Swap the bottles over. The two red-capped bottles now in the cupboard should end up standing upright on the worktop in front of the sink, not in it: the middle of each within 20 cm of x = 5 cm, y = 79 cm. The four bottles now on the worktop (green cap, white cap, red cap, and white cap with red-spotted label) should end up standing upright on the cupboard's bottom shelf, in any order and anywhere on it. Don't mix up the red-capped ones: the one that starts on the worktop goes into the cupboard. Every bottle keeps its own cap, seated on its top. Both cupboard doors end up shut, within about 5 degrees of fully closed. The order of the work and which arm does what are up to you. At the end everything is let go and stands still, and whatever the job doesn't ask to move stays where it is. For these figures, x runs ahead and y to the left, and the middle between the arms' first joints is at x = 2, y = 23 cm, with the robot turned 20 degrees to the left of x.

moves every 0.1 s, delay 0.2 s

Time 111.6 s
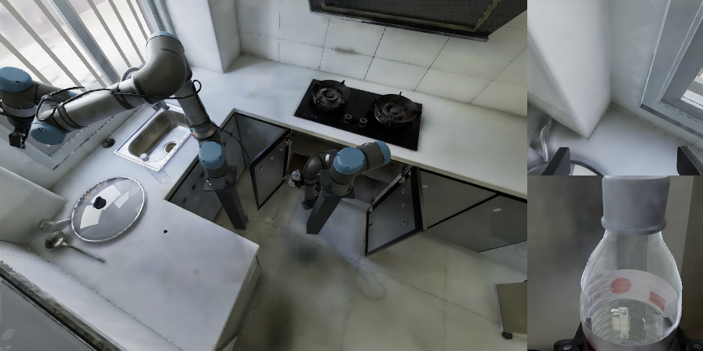C559 R547883475426531560564504577063 L258652389436576493490500599088

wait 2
R501501505500501500490
R503505515499505499490
R507511530497510498490
R511517544496515497490
R515519555495519497490
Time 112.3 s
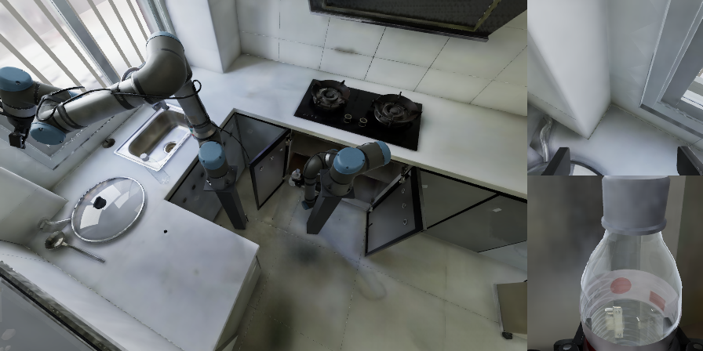C559 R548884478429533562567505574063 L258652389436576493490500599088

R518520562495522497490
R522520563495525497490
R523517565497526497490
R525513560498527496490
R526509554499526496490
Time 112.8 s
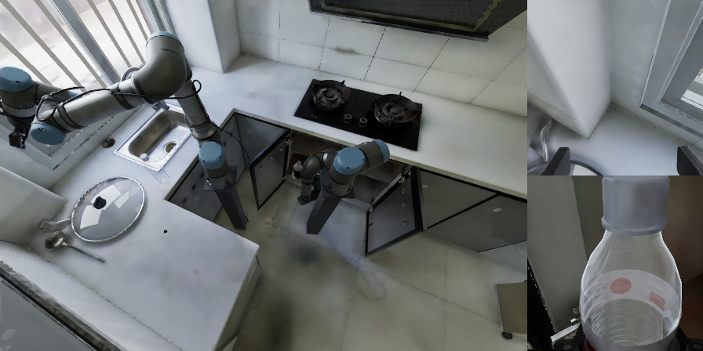C559 R557893505455541579588506548063 L258652389436576493490500599088

R524505547499524497490
R520500541501521498490
R516497532501518498490
R512496523502514498490
R508498513501508499490
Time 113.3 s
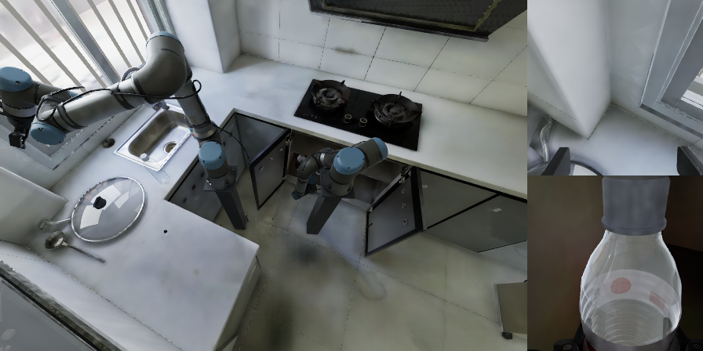C559 R568896527490544589599501511063 L258652389436576493490500599088

R502498506501503500490
hold
hold
hold
hold
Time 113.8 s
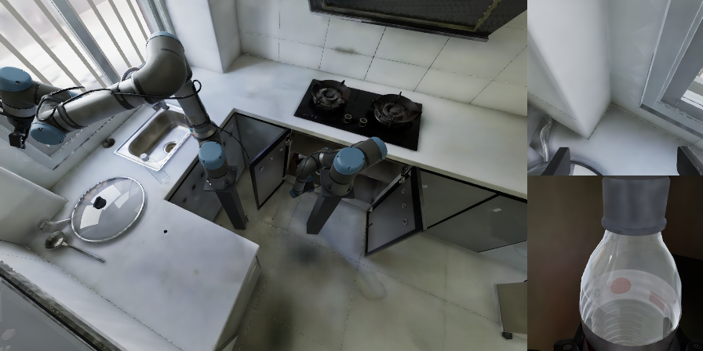C559 R571895532499543590600500501063 L258652389436576493490500599088

R500500501
R499502500
R500503500
R501505498
R501504499
R501504499
R501504499
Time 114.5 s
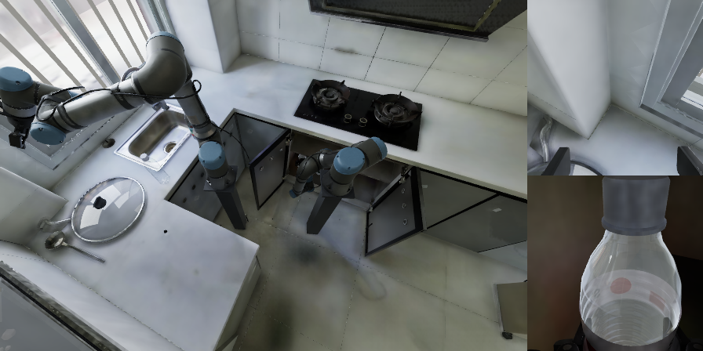C559 R571895532499542591600500501063 L258652389436576493490500599088

R501504499
R501504498
R501503498
R501503499500500500525
R501502499500500500525
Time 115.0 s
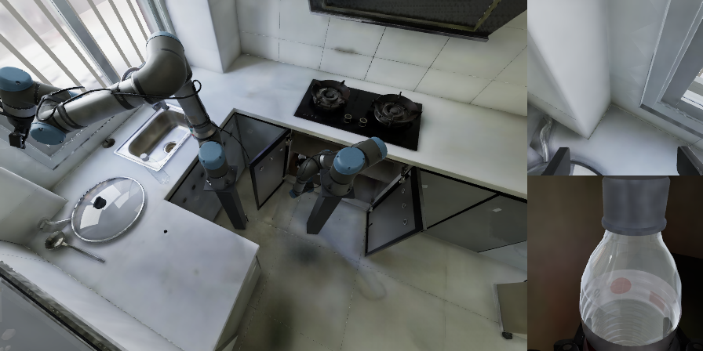C559 R571897532499542591600500501063 L258652389436576493490500599088

R501502499500500500525
R501501498499500499520
R501501499499500499507
R501501499
hold
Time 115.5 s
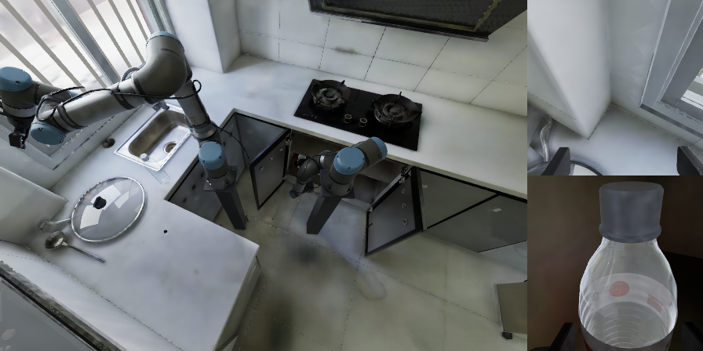C559 R571897532500542591600500501087 L258652389436576493490500599088

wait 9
R500508489498498499500
R500524462492491495500
R502540428485483491500
R505545405480478489500
R506535407481480490500
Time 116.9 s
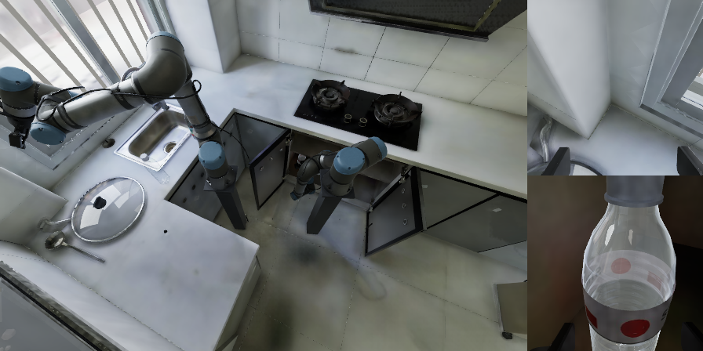C559 R571902524495548587600496507087 L258652389436576493490500599088

R505520432486486494500
R502507468494493497500
R499501493
hold
hold
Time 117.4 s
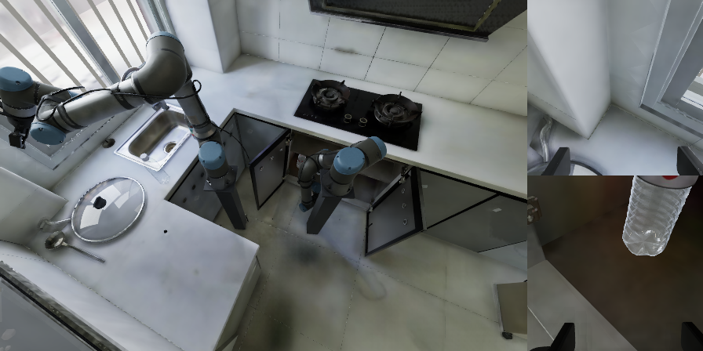C559 R573914493483567572594489532087 L258652389436576493490500599088

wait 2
R498500499
R490502497498498500500
R478505493495496500500
R466508489492494499500
R455510484490492499500
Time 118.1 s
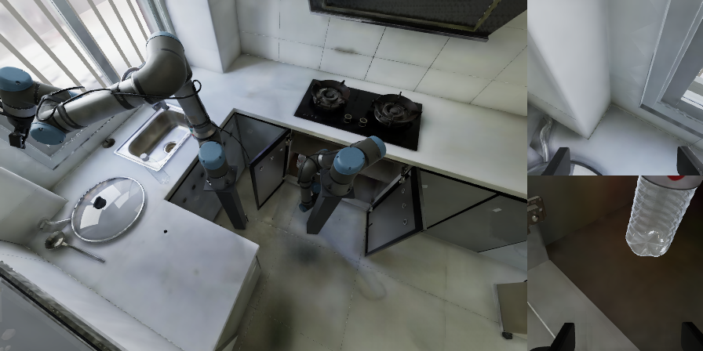C559 R571915492482568571594490533087 L258652389436576493490500599088

R448511478489491498500
R443512470487489496500
R440511461486488494500
R441510453486487492500
R444507445486487491500
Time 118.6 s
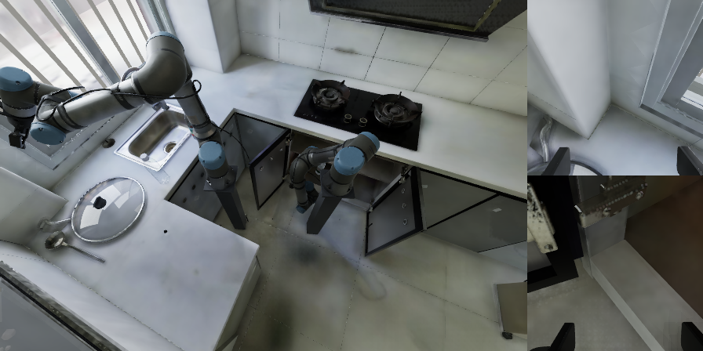C559 R549920482476580555588493548087 L258652389436576493490500599088

R450505439487487488500
R457501433488486486500
R466498430491486484500
R476493429493486483500
R485488431496486482500
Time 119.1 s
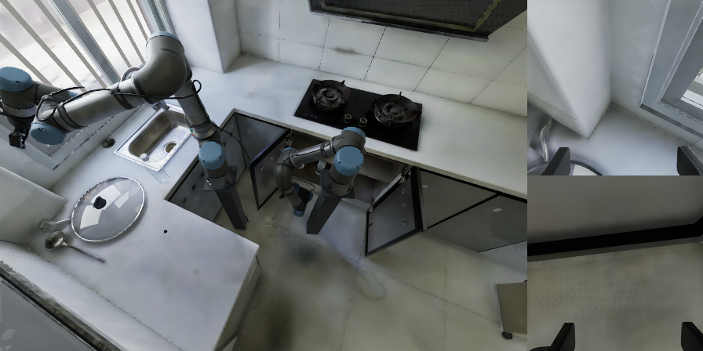C559 R527923454483593532574490567087 L258652389436576493490500599088

R494483435499486482500
R502478440502486482500
R509474447504487483500
R513470454506487484500
R516468462508487485500
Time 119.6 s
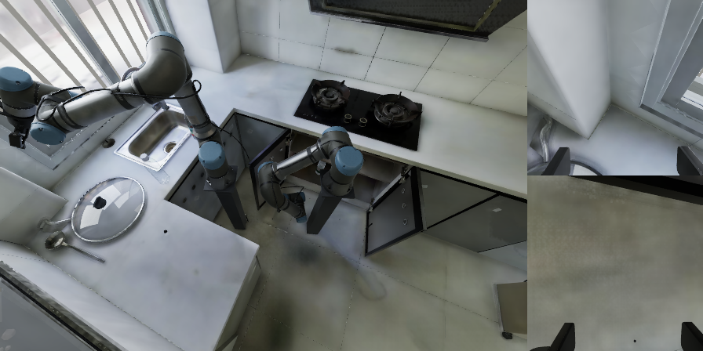C559 R523916424505596527552474581087 L258652389436576493490500599088

R517466470510488487500
R516465477511489489500
R515466483511489492500
R512468487510490493500
R510472492509491495500
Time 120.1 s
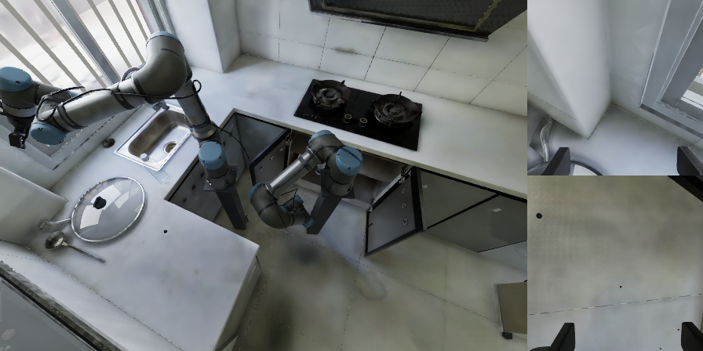C559 R531901409519588543528453584087 L258652389436576493490500599088

R507476494508493496500
R506482496506495498500
R503488497503497499500
R501495499
hold
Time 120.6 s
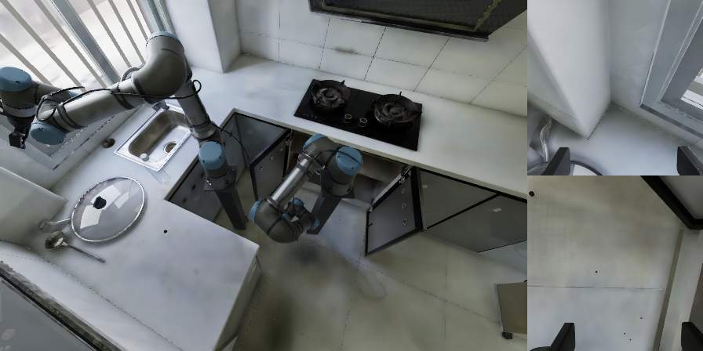C559 R535890406519581556514441580087 L258652389436576493490500599088

hold
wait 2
R494497496500500501500
R478489487500499505500
R455476475499497510500
R433461461498494516500
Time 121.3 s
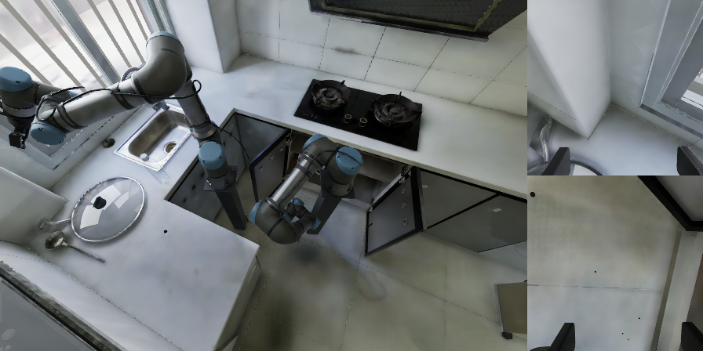C559 R534889405518581556514441580087 L258652389436576493490500599088

R416445450497493521500
R406428441496493525500
R401409436495493528500
R401392434494494531500
R439427459496496521500
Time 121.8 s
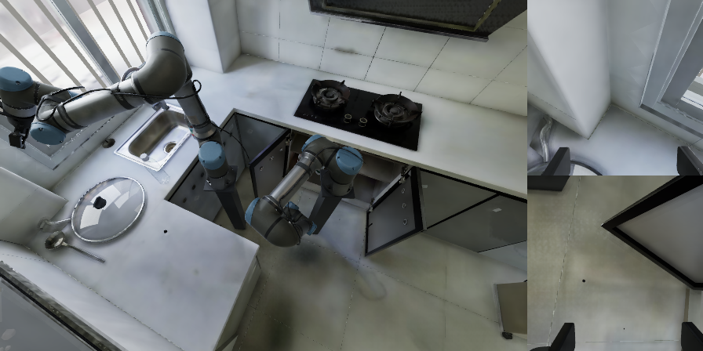C559 R499865385487584553523450584087 L258652389436576493490500599088

R443418461496497522500
R442397460495498525500
R450408464495498522500
R460406471494499521500
R463392474493499524500
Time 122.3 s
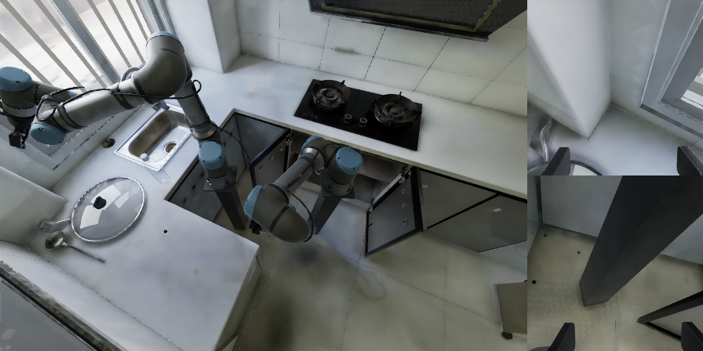C559 R466821363451575545535469588087 L258652389436576493490500599088

R468405477493500521500
R478410485494501520500
R484402491493502521500
R483372493490502527500
R492392501491503523500
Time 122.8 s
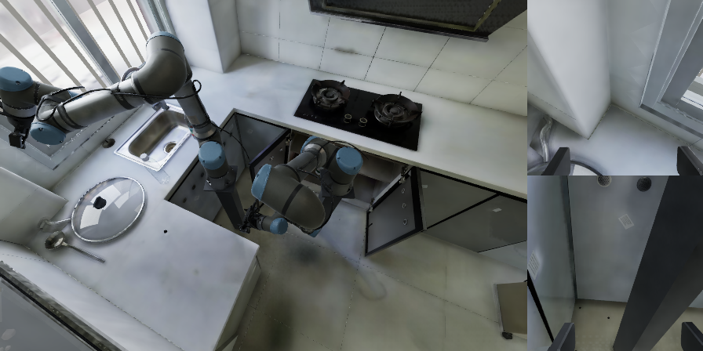C559 R452779354429559539542490590087 L258652389436576493490500599088

R498413505492503519500
R501436506494502514500
R502462505496501508500
R502484502498500503500
R501496500
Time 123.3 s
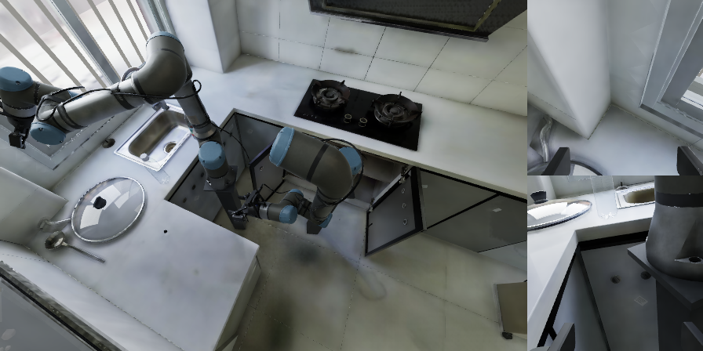C559 R449736355415538536544516588087 L258652389436576493490500599088

hold
hold
hold
R497502499
R488503497501502499500
R474505494502503499500
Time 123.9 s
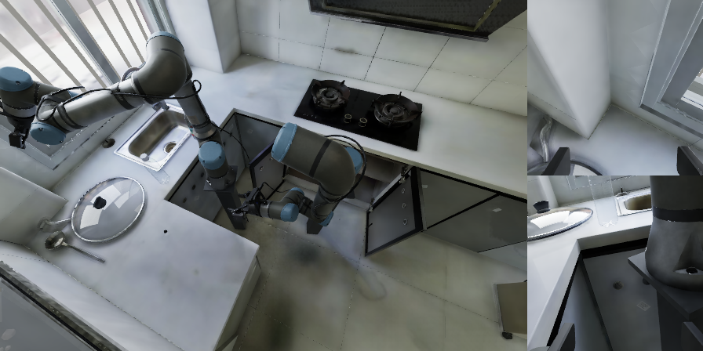C559 R449734355414537535544518588087 L258652389436576493490500599088

R460504494502505498500
R447503495503505497500
R435499499503506496500
R424494505503506495500
R417487514503506495500
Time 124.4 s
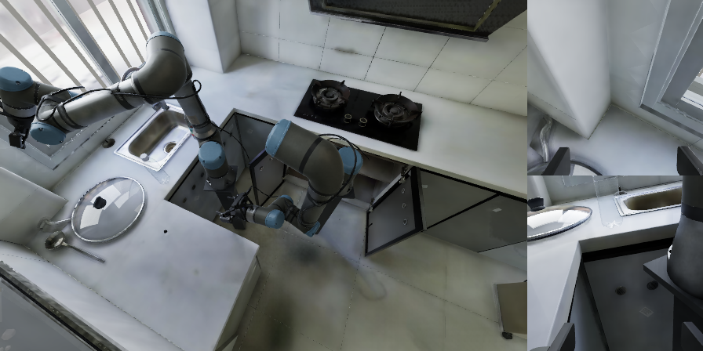C559 R433735352418539542550513586087 L258652389436576493490500599088

R414480523504506496500
R416474531504506496500
R419469539503506496500
R426465545503506496500
R436466547503505497500
